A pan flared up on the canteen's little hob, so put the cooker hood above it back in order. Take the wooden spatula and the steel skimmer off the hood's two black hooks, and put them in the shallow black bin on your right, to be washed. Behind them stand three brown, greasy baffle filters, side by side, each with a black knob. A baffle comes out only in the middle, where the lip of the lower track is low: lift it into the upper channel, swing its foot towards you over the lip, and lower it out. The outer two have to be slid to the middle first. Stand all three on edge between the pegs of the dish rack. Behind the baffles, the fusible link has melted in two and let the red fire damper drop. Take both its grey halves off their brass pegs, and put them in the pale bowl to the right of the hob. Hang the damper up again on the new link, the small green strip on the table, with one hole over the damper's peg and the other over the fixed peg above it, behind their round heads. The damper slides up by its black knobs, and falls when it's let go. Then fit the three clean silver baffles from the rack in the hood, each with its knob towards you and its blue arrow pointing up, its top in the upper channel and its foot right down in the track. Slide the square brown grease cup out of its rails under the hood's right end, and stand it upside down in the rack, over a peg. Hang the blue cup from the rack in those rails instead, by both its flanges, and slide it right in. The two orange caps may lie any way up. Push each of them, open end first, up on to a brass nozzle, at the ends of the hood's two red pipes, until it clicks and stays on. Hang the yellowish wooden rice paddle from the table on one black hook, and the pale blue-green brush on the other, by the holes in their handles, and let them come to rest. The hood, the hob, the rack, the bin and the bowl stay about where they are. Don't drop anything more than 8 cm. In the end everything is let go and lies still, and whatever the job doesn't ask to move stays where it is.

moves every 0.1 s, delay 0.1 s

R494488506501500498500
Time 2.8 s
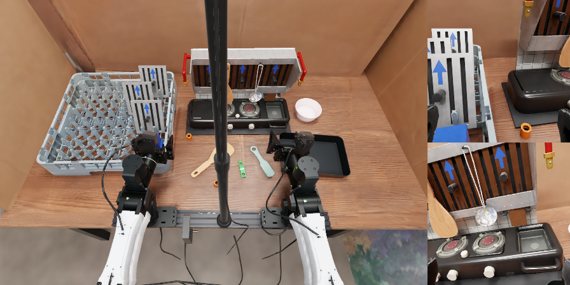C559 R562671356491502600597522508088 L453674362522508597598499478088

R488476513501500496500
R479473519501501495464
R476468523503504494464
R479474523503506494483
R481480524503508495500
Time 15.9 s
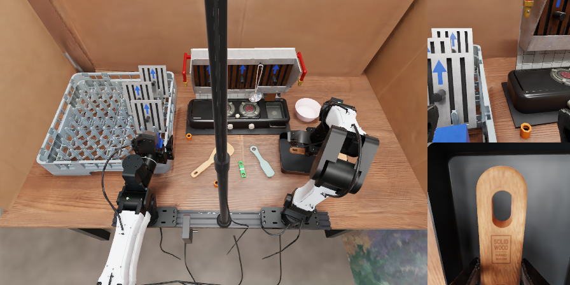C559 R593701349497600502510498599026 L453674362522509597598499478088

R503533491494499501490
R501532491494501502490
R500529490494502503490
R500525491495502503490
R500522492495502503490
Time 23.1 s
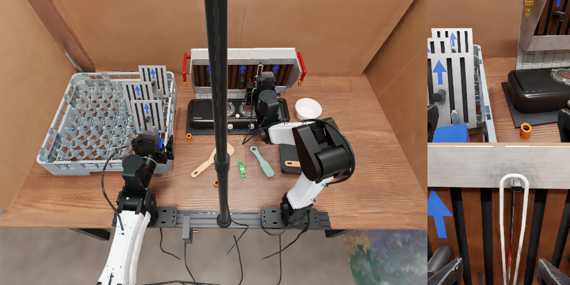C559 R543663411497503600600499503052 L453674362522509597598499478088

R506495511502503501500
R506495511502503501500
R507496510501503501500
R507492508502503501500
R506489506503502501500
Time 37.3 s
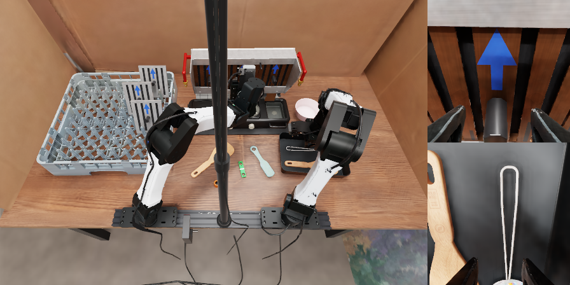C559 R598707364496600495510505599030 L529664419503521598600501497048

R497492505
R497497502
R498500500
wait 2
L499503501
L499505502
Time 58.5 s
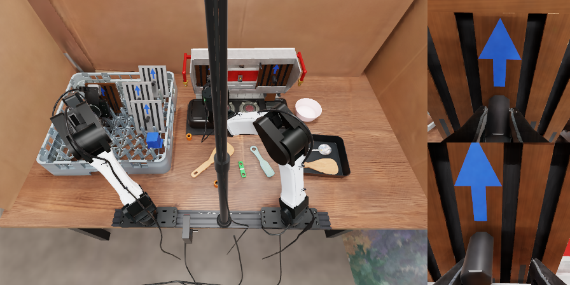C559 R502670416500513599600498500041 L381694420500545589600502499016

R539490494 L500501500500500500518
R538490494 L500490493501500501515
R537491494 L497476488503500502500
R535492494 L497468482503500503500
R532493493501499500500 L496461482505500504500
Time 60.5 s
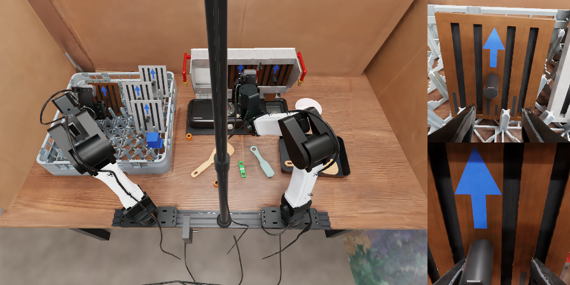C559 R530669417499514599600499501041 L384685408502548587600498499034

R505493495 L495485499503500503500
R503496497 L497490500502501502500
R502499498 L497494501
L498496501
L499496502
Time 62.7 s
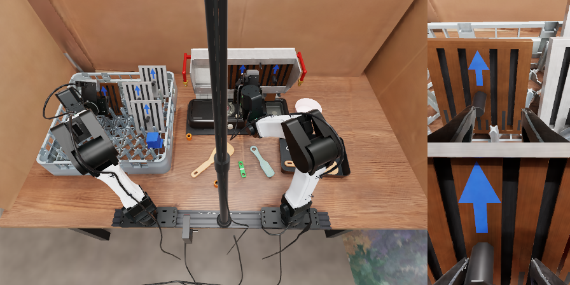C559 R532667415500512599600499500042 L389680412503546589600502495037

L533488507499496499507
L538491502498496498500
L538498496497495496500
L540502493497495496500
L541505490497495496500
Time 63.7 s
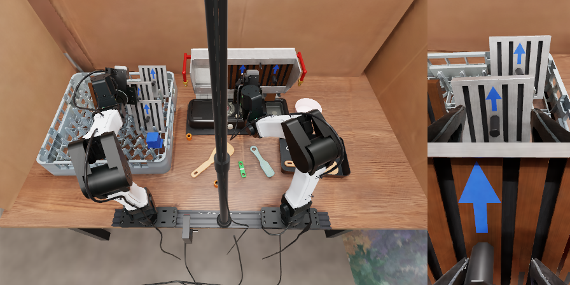C559 R532667415500512599600499500042 L423664412506540591600503493048

L523516488498494497500
L522518488498493497500
L527521487498493498500
L537522485498495498500
L522519488498494498500
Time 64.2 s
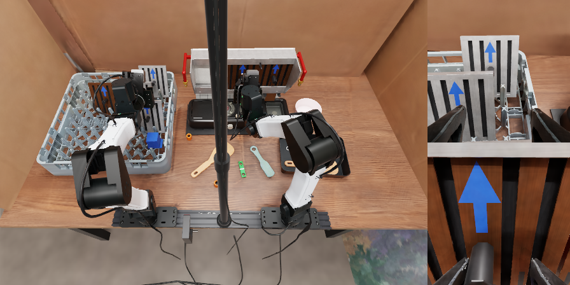C559 R532667415500512599600499500042 L438664408507538592600501492048

L520520488498493498500
L525521488499493499500
L534523486499494499500
L520521488498493499500
L517523489498492499500
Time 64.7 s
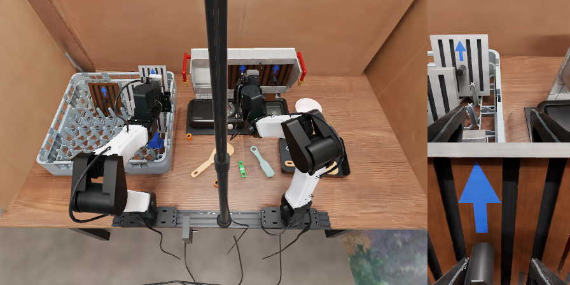C559 R532667415500512599600499500042 L451665405508535593600501491048

L522524490498493500500
L532529490498494501500
L519530491496493501500
L518528493496492501500
L522521495498492501500
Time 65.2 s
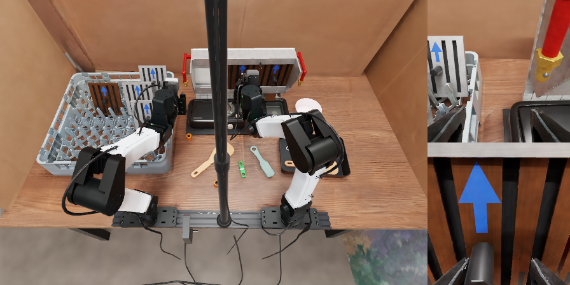C559 R532667415500512599600499500042 L466666403508531595600501492048

L532515496500494500500
L520513498500493500500
R495500495 L521506500502493500500
R491500490 L526502502503493499500
R489500485 L536501501503494499500
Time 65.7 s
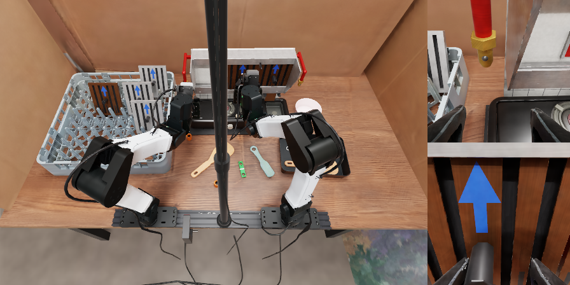C559 R532667415500512599600499500042 L479668401507530595600501492048

R489499486500500501500 L525504501502493499500
R493496480 L524503501502493499500
R497497475 L527503500502493500500
R499497469 L536502500503494500500
R497497478 L524505500502494500500
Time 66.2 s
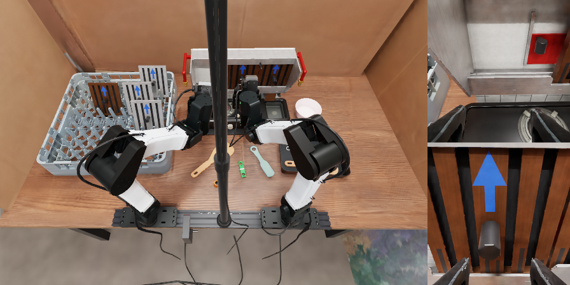C559 R531668408502513599600498499042 L494666401507526596600501492048

R509498484500497501500 L523505500501493500500
R522500487499496500500 L527504500501494500500
R530500485498494499500 L537504499502495500500
R532498488498492499500 L538505499501495500500
R528498490498490499500 L537505500501494501500
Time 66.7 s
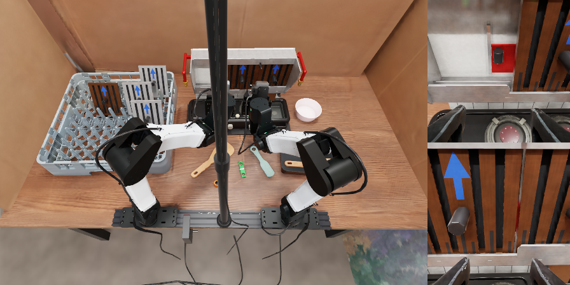C559 R541667401503513599600499497042 L509664400507523597600500493048

R526499491498488499500 L537503501501494500500
R511501493498489499500 L523505500501494500500
R512501492499488499500 L521506503501495500500
R517502491498488499500 L524504506500495500500
R525502490498490499500 L530504507500496500500
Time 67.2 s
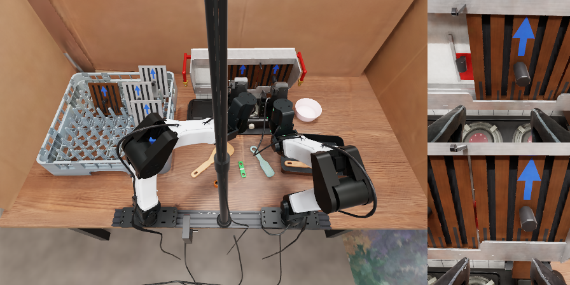C559 R555666397498514599600500502042 L523660401506520598600499494048

R524499490499488499500 L521508513500496500500
R524500490498487499500 L509512521500496501500
R522501489498487499500 L501516524499496502500
R516499487499486499500 L497519524498497502500
R511498485500486500500 L498519522498498503500
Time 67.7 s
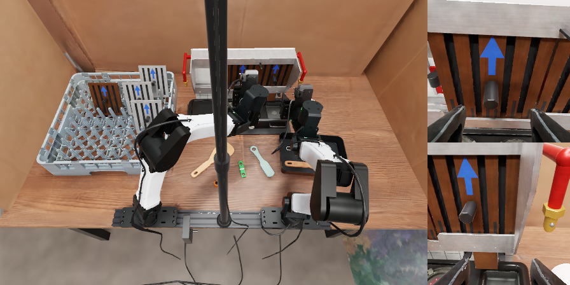C559 R571665393496516599600500504042 L531658407506519598600497495048

R508499485500487500500 L500519518498499503500
R504500487500488500500 L502520514498500503500
R501501489500489500500 L502520511498500503500
R496502493499491500500 L501520512498500504500
R492503495499492500500 L500519512498499503500
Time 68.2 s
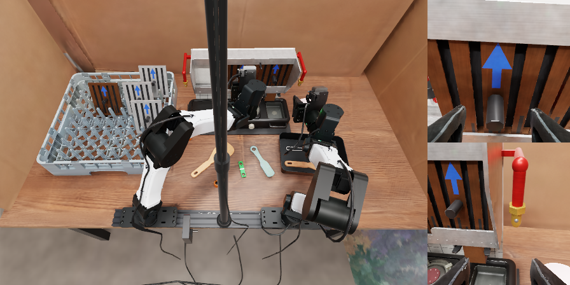C559 R580663389490514598599501510042 L530659413504519598600497496048

R491502497499493499500 L499519512498499503500
R493502498500495499500 L499520511498499503500
R494501498500496499500 L499520510498499504500
R495501498500496500500 L499521510497500504500
R496501499500497500500 L500519508498500503500
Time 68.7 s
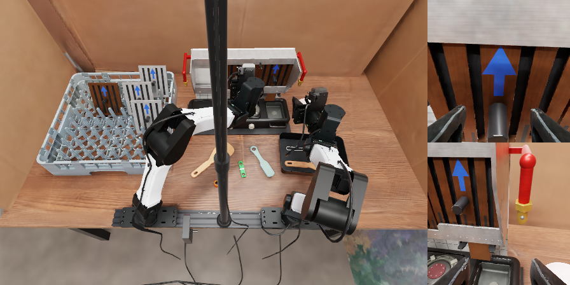C559 R579663388486515598599501514042 L529660417504519598600498496048

R497501499 L500518506498499503500
R499502499 L501518504498499503500
L501518503498499502500
L501518503498499502500
L501518503498499502500
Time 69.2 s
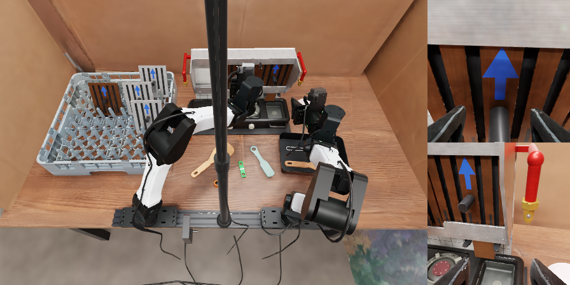C559 R578663387483515597598501517042 L529661419504520598600499496048

L500515502
L499508501
L499502500
hold
hold
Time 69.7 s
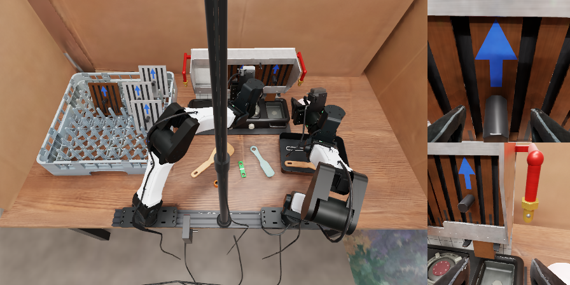C559 R578664387483515597598501517042 L530665419504521598600501496048

hold
L499501500500500500460
L499501500500500500460
L499502500499500501475
L500502499499500501484
L500502499499500501484
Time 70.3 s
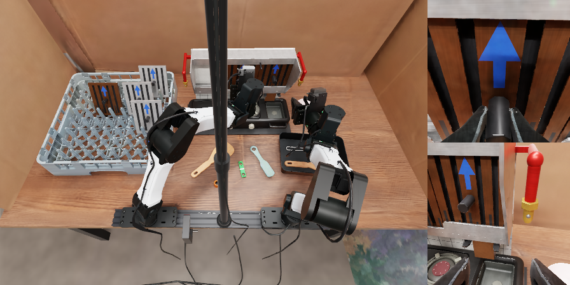C559 R578663387483515597598501517042 L530665419504521598600500496016

L500502499500500501484
L499489499501500499490
L498476498503499498490
L498473498503499497490
L498471498503499497490
L497468498503499497490
L497466498504499497490
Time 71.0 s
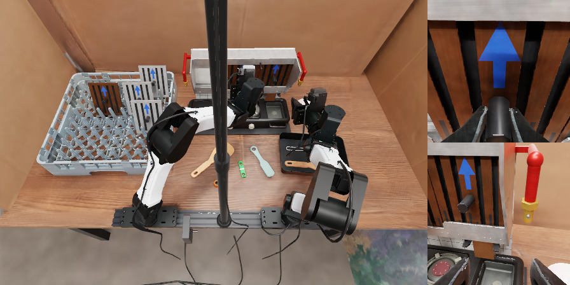C559 R578663387483515597598501517042 L530665419503522598600501496016

L497470498504499497490
L498474498503500497490
L498477498503500497490
L498480499503500498490
L499483499
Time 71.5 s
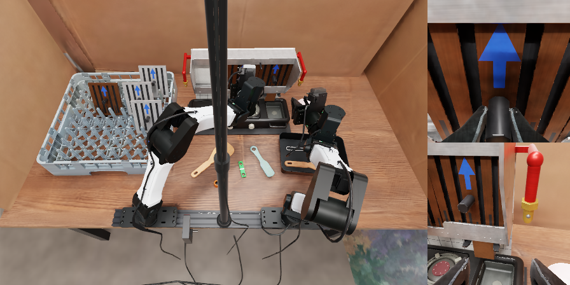C559 R578663387483515597599501517042 L530664419503523597600502496016

L499486499502500499490
L499487499
L499486499
L499487499
L499486499
L499486499
L499487499
L499487499
L499487499
L499487499
L499487499
L499488499
L500488499
L500490499
L500492500
L500495500
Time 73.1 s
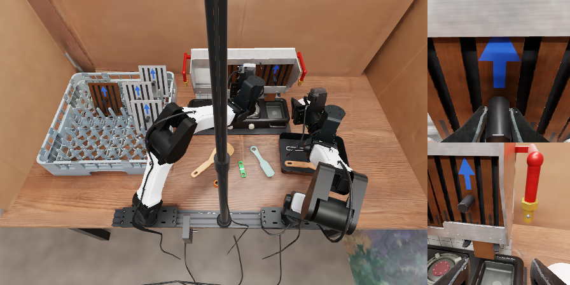C559 R578663387483515597599501517042 L529662419503522597600503496016

L501497500
L501498500
L501498500
L501498500
L501498500
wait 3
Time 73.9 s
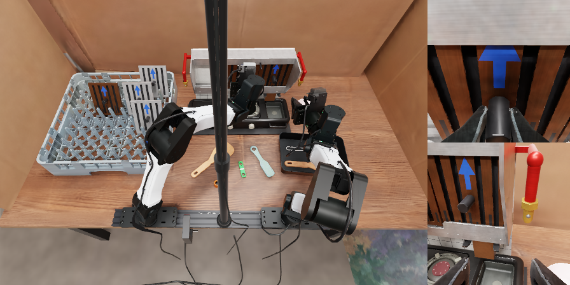C559 R578663387483515597599501517042 L529661419503522598600502496016

hold
L496493499501499499490
L494487497503499498490
L494487497503499498490
L495489497503499498490
L495492497502499500490
L496495498
L498497499501499501490
L499500499500500501490
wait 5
L499499499497500501490
L499499498493500501490
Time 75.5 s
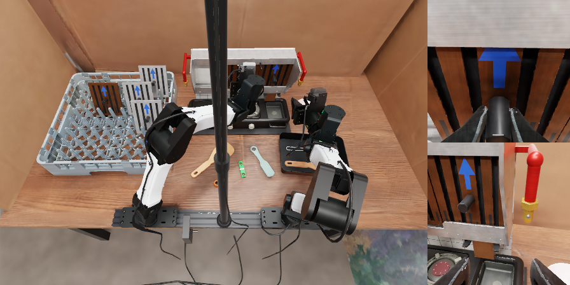C559 R578663387483515597599501517042 L529661419504522598600501496016

L500497497490500500490
L502496498490500497490
L504498499491500496490
L506500501492501495490
L505504502494500496490
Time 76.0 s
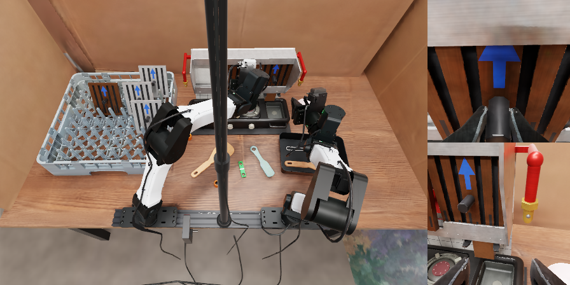C559 R578663387483515597599501517042 L529661418502534594600504496016

L505507503497500496490
L503511503497500498490
L502515503497500500490
L502518502496500500490
L501520502496500500490
L502522500495500501490
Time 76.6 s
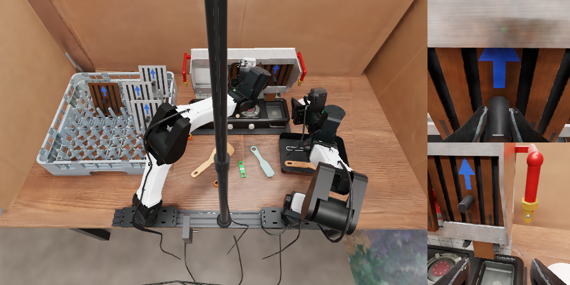C559 R578663387483515597599501517042 L529661417503538592600501496016

L503525499495501501490
L504527498494501502490
L504529496494501502490
L504530496494501502490
L504531496493501502490
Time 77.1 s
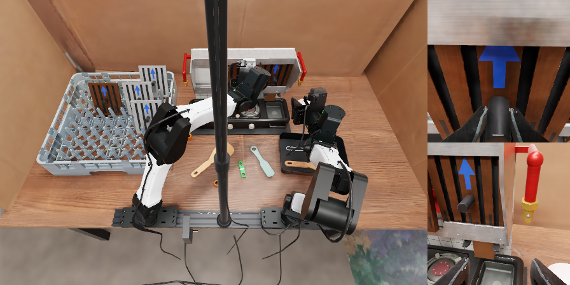C559 R578663387483515597599501517042 L529661417503538592600500496016

L505533494493502503490
L506535493492502503490
L507535492492502503490
L504533494493502503490
L502529497494501502490
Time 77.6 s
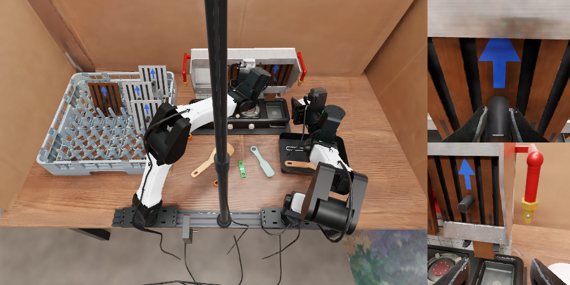C559 R578663387483515597599501517042 L529662416504540592600499496016

L499528498494501503490
L497527499495500502490
L497526499495500502490
L499527498494500502490
L499527498494501503490
L499526498495501503490
L499526498495501503490
L499526498494500503490
L499524498495500502490
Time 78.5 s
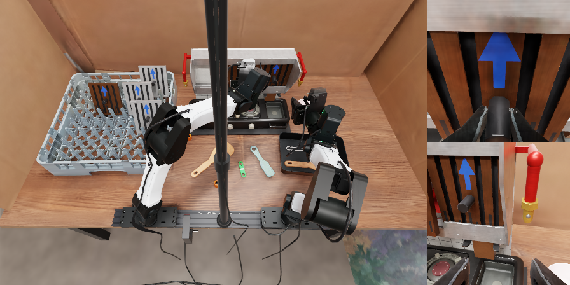C559 R578663387483515597599501517042 L529663416504541591600499496016

L500519499496500502490
L500517500497500502490
L500513501
L500512501
L500510501
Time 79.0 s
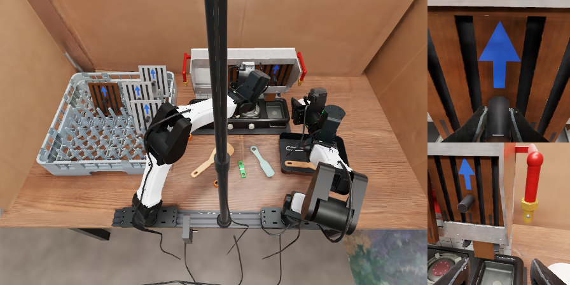C559 R578663387483515597599501517042 L529666416504543590600500496016

L499506501
L499502500
hold
hold
L498495488502499499490
L496490475504498498490
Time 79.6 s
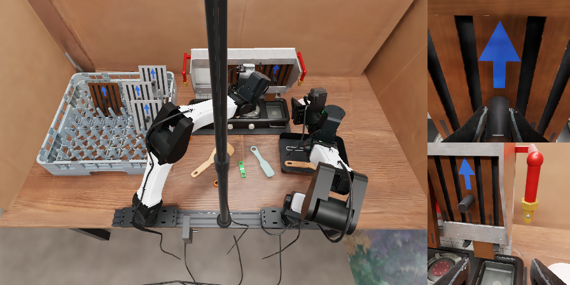C559 R578663387483515597599501517042 L529669416503544590600501496016

L497487463504498498490
L501472456506498496490
L495457457510499494490
L483454460512498494490
L477458469512497496490
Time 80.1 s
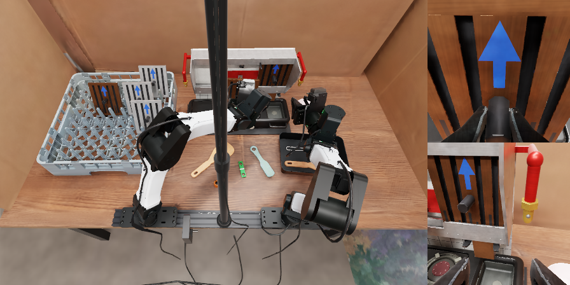C559 R578663387483515597599501517042 L528675403503547588600504494016

L469463478511497497490
L463467483510498497490
L457470484508499498490
L468472490507500499490
L467474493507500499490
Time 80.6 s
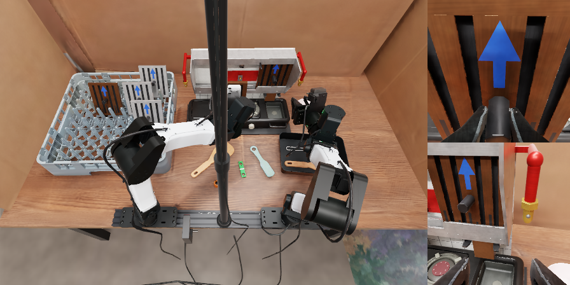C559 R578663387483515597599501517042 L514668393503538592600500496016

L466478493506501499490
L459480491505502500490
L471479494505502499490
L472480495505503499490
L470484495505503500490
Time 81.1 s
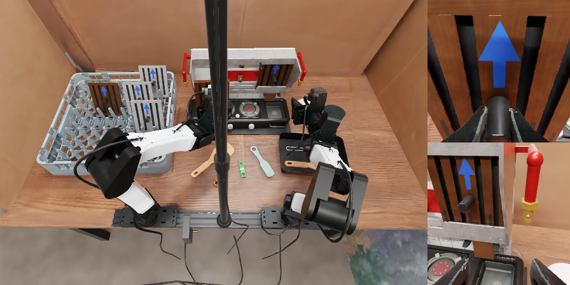C559 R578663387483515597599501517042 L499664392502534594600499498016

L461486495504503500490
L471484496505503500490
L473485497504505500490
L471489497503506500490
L464491497503505501490
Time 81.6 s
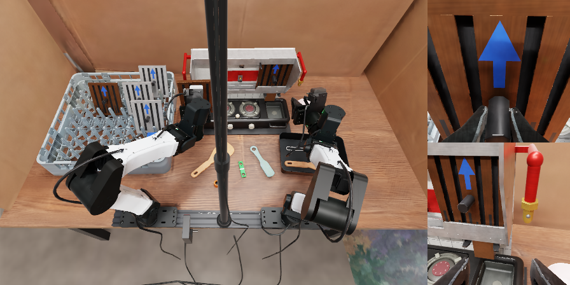C559 R578663387483515597599501517042 L483664391501532595600499499016

L478488498504505500490
R492500508500502500500 L480489498503507501490
R485500515501504500500 L476492499502507501490
R479500521501506501500 L467494498502507502490
R486498517501506501500 L479492498502507501490
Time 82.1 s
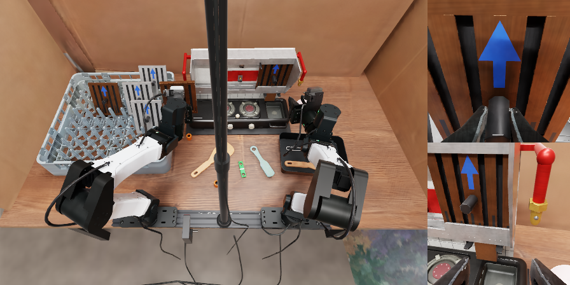C559 R576664389483515597599500517042 L469665392500533594600500500016

R484495518503509501500 L481491498501508501490
R477490522505511501500 L478491499501509501490
R469491525505512501500 L469491499501508502490
R483490520504512502500 L483490499502509502490
R492487519505511502500 L486487501502510501490
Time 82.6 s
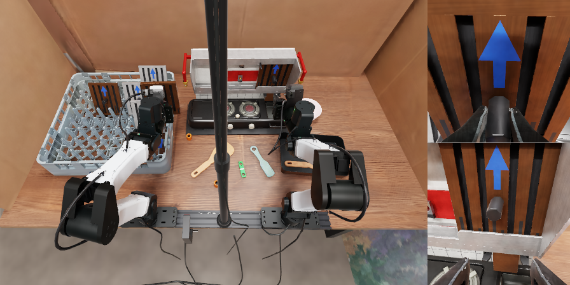C559 R564668396488515598599500512042 L452667393498536593600501502016

R494486521505510502500 L482484503502510501490
R487488523505508501500 L472478505502508501490
R489489518504506501500 L483473507505509501490
R496488519504505501500 L484466509507510501490
R501486523504503501500 L480465509506510501490
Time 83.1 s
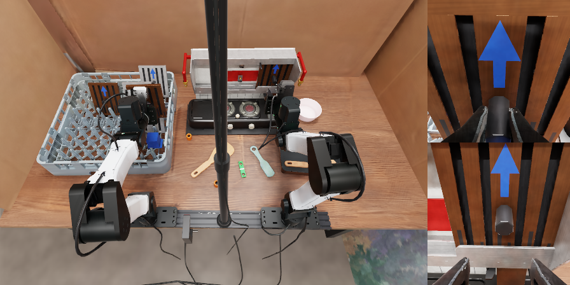C559 R560669404499513599600500501042 L437670393499542591600500501016

R500485527504501501500 L471467508505508501490
R500486521504500501500 L482468508506509502490
R499486520503500500500 L482468508507509502490
R499488522 L478468508506509502490
R498489525 L469467508506508502490
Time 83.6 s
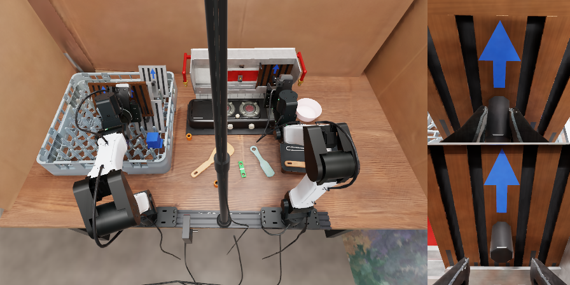C559 R560668411500512599600500500042 L423668393501545589600498500016

R499492520 L480467508507508503490
R499492513 L481468508507508504490
R499490508 L477469507507508504490
R499490506 L467470507506507504490
R499490506 L477471507507507504490
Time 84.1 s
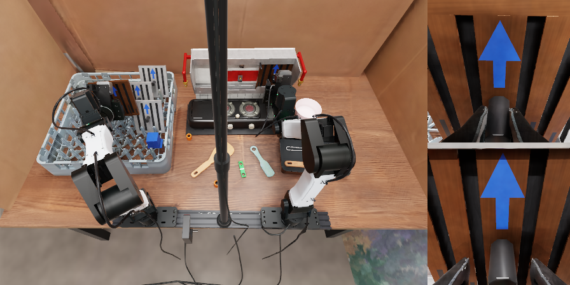C559 R560668416500512599600500500042 L408667394500547588600496502016

R499490506 L478472508507507505490
R500493504 L475474508507507506490
R500497502 L465475507506506506490
L475476507506506506490
R490500500 L476479508506507508490
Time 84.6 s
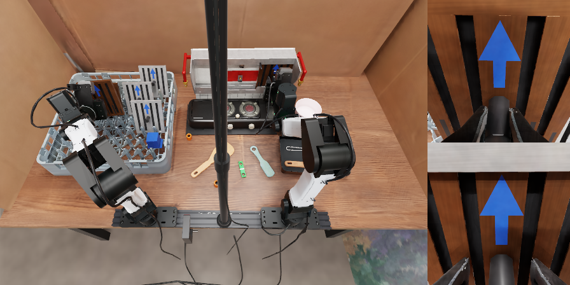C559 R560666417501510599600500499042 L395667394499548588600495504016

R481499499 L474481509506507509490
R474500498500500501500 L465485509506506510490
R477499498 L476482509506506509490
R478500498 L487492507506506508490
R475500498 L495500506505507507490
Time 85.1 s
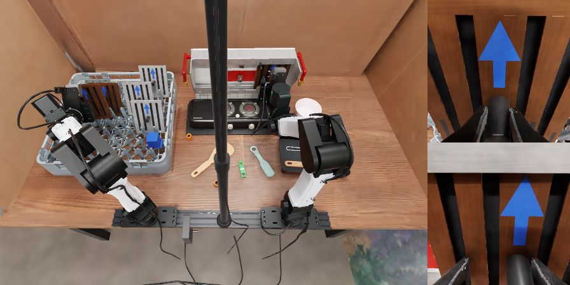C559 R555666417500510599600499500042 L381671394496549587600499505016

R472500497 L497510503504506505490
R467500497 L502524499502506502490
R464501496 L506530497502506501490
R461500496 L507528498502506501490
R461500496 L507524499502506501490
